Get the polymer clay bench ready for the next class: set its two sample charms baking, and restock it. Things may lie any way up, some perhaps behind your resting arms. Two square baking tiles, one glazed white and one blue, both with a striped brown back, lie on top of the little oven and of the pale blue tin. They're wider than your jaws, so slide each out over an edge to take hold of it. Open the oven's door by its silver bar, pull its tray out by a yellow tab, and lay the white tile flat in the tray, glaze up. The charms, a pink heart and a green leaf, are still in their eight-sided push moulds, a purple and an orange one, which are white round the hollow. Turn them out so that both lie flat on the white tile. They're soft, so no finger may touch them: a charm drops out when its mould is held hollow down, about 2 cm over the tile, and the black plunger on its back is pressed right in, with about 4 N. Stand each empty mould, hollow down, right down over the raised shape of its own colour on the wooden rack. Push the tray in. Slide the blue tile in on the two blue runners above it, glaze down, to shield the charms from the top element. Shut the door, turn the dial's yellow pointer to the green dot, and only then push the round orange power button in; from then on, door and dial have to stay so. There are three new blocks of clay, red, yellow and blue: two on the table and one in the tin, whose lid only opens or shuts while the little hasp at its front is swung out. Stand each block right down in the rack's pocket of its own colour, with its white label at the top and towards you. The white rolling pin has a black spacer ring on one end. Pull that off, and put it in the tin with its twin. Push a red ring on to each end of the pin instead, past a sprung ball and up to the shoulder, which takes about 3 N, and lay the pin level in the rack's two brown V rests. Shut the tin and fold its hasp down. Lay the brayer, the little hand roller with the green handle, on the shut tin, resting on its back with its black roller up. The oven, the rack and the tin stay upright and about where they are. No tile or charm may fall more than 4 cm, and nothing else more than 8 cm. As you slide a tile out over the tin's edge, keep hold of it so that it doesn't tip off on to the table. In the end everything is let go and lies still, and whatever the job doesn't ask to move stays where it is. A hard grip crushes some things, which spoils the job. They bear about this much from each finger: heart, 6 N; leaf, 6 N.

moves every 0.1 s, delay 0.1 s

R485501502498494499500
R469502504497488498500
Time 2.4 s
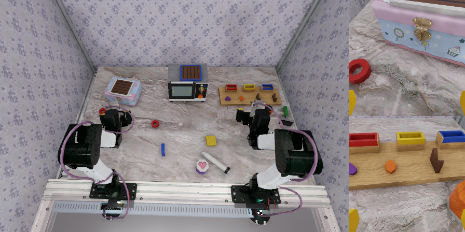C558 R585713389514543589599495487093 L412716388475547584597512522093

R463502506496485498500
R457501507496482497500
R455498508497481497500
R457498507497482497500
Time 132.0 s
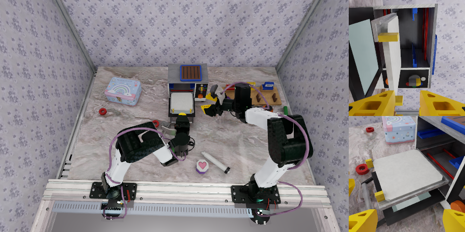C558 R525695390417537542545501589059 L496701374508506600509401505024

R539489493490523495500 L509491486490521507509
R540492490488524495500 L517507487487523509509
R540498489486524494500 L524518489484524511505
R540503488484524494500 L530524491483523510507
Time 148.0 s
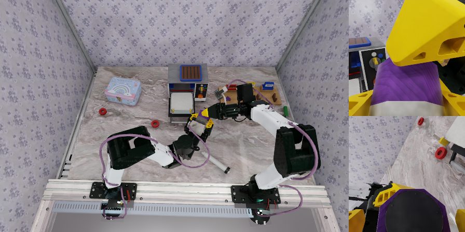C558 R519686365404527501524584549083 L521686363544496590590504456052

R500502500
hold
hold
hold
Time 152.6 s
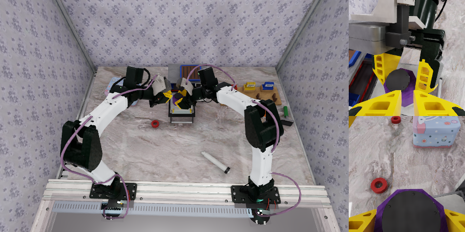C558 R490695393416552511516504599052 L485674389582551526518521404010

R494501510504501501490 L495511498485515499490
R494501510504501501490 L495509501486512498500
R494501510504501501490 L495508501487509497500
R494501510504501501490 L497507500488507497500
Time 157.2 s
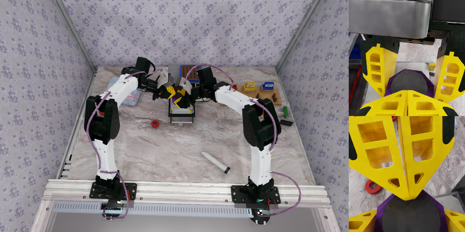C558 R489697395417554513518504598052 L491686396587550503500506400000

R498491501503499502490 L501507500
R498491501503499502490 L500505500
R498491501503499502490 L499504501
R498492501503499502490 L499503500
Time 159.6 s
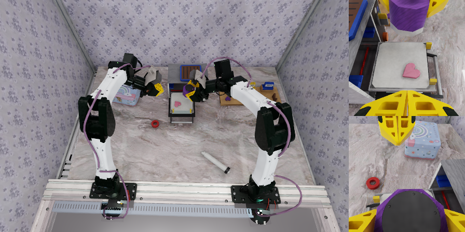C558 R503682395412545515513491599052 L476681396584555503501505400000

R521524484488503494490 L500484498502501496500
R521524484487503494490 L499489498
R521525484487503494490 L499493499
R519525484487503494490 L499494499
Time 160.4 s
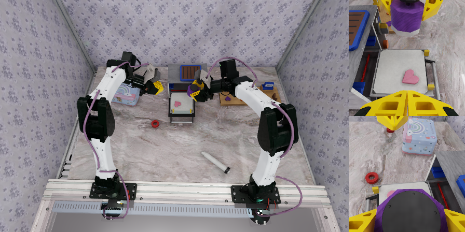C558 R507682395413546516514492599052 L477678396586551502500505400000

R511525483487502494490 L500497499
R510522486489503495490 L500497500
R508516491492502496490 L500497500
R506509495495502496490 L500498500
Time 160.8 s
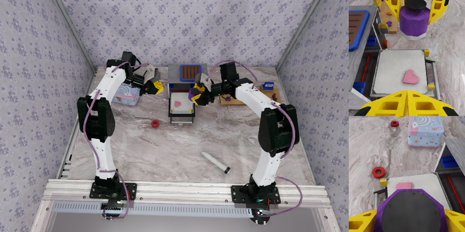C558 R509687391414549513515499599052 L477678396586551502500505400000

R504504499497502497490 L500498499
R502502500
hold
R500498502
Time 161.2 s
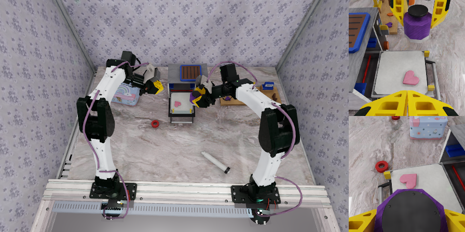C558 R510689391416552513516502599052 L477677396586551503500506400000

R499497502 L500503501
R499497502 L500503501
R499497502 L500503501
R499497501 L500503501
R499497501 L500503501
R499497501 L500503500
R499497501 L500503501
R513502506502504501490 L500503500
R526507510503508502490 L500502500
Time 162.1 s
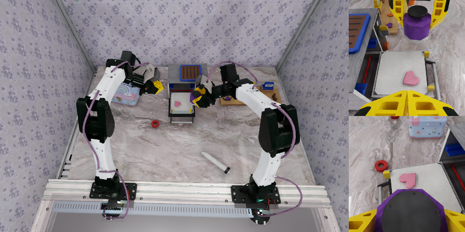C558 R511689391416552513517502599052 L477677396586551503500506400000

R538513513503511502490 L500502500
R529514509502509501490 L500503500
R527517508502508501490 L500502500
R529518507502508501490 L500502500
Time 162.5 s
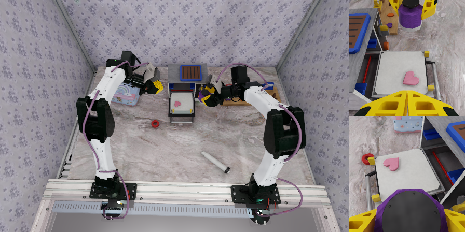C558 R523691395418551525528500596052 L477677396586551503500506400000

R535521506502509501490 L500502500
R529517506502508501490 L500502500
R529516506502508501490 L500502500
R529516506503508501490 L500502500
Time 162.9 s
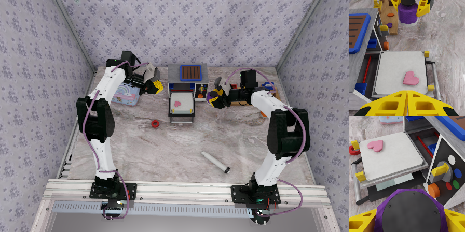C558 R534696396420551532537499593052 L477677396586551503500506400000

R535519506502509501490 L500502500
R528517505502507501490 L500502500
R529517505502508501490 L500502500
R529519504502508501490 L500502500
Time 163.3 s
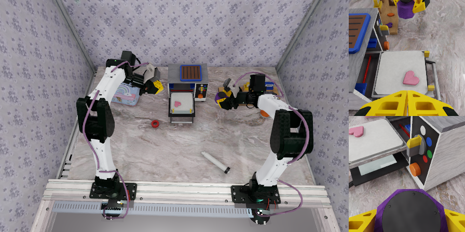C558 R545699399424551541547498588052 L476677396586551503500506400000

R535523504501510502490
R528519504500508502490
R529519505500508502490
R529522506500508502490
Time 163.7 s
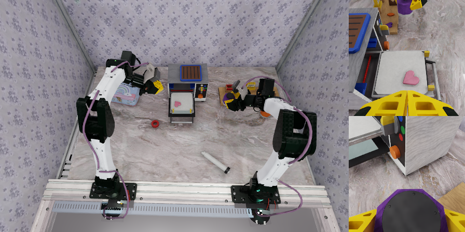C558 R556702400429550550556496583052 L476677396586551503500506400000

R533528504499509502490
R529530502497508502490
R524532501496507502490
R518534500495505503490
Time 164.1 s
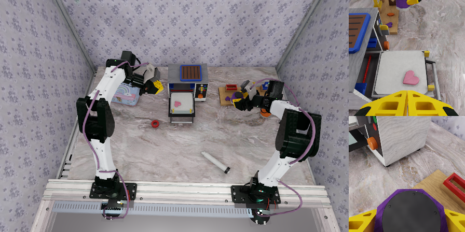C558 R566703402434548558563494577052 L476677396586551503500506400000

R516534498495505503490
R515533498495504503490
R511531497495503503490
R508529497495502502490
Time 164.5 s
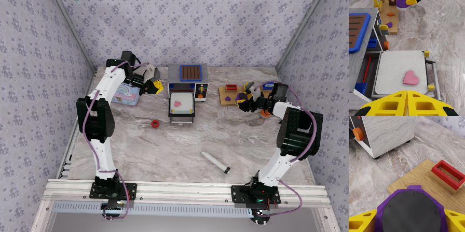C558 R572707403437549561567495574052 L476677396586551503500506400000

R506528496495502502490
R506527496495502502490
R507528496495502502490
R507530496495502503490
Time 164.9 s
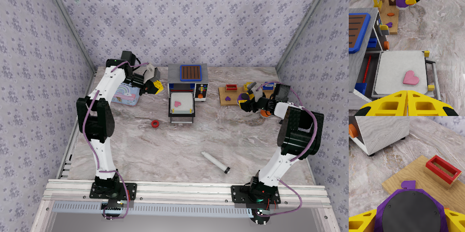C558 R574707403438549562569495573052 L476677396586551503500506400000

R505529496495502503490
R501527495495501502490
R499525495495500502490
R498524495495500503490
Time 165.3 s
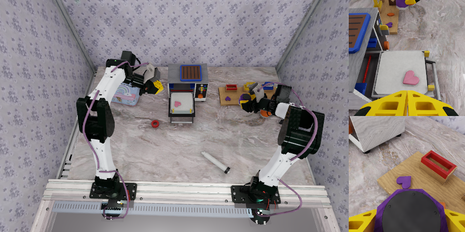C558 R576708403439549563570495572052 L476677396586551503500506400000

R498524494495500503490
R498524494495500503490
R498521495496500502490
R499512497
R500502500
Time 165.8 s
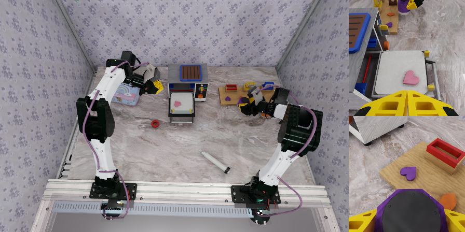C558 R575715402438551560570500572052 L476677396586551503500506400000

R500498501
hold
hold
hold
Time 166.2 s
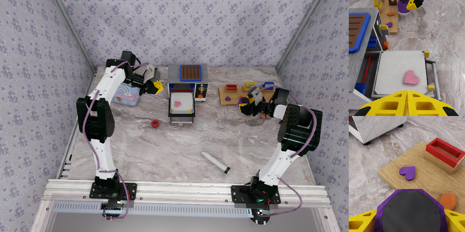C558 R575715402439550561570499571052 L476677396586551503500506400000

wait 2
R491500511499502501490
R483500523499504501490
R476500532499505500490
R472498537501504499490
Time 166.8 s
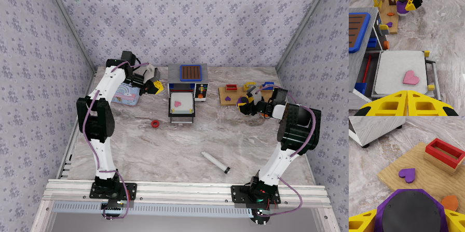C558 R572717405438550560571503570052 L476677396586551503500506400000

R481492534503504497490
R488490532505504497490
R491490529504504497490
R489492528504503497490
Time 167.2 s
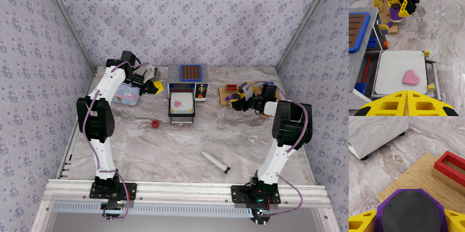C558 R565717412438550561572504570052 L476677396586551503500506400000

R489493525504502497490
R490492522504502497490
R495492518504502497490
R496494516504502497490
